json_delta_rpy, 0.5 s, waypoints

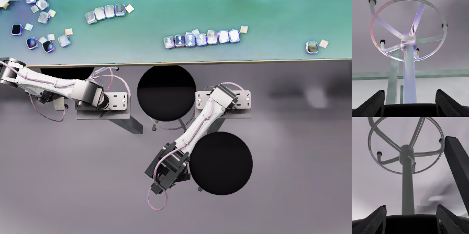R -249 -87 408, 11 -43 -90, 98 19 3, 50. L 147 536 404, 40 1 -91, 2 100 2, 49. Camera -251 -121 1783, 18 6 -98, 0 -100 -6

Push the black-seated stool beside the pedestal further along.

{"right": {"position": {"x": 17.2, "y": -107.4, "z": 17.8}, "rotation": {"roll": -7.3, "pitch": -2.6, "yaw": 2.0}, "grip": 0.55}, "left": {"position": {"x": -36.5, "y": -3.7, "z": 30.8}, "rotation": {"roll": -1.9, "pitch": 2.3, "yaw": 0.2}}}
